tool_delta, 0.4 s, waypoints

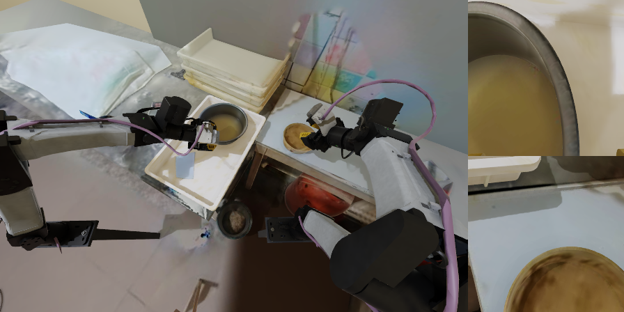R 257 435 325, -39 62 68, 68 -31 67, 44. L -70 502 336, 74 63 25, -8 44 -89, 51. Camera 609, 1 89 46, 100 -1 0

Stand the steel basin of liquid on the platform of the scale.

R503501498499501499500 L484508555497498499499
